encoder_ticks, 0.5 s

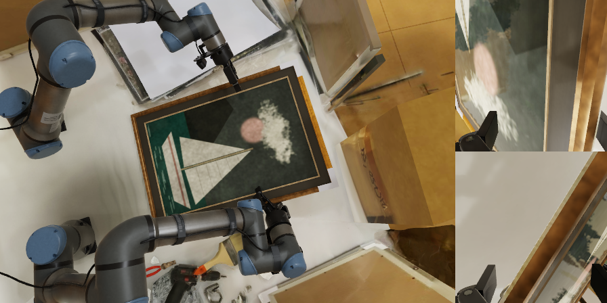R joints -101 -137 -72 -68 141 128, 734 -318 100, 7 78 -62, -62 52 58, 86. L joints -75 -131 -84 -54 35 -161, 769 86 116, 22 -79 -57, 20 61 -77, 86. Camera 573 -352 1315, 6 18 -98, 95 -32 0
897,494,1230,1269,3653,3504,86,1191,558,1091,1432,2444,213,86

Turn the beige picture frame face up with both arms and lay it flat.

919,495,1215,1342,3573,3626,85,1164,539,1110,1469,2537,150,85
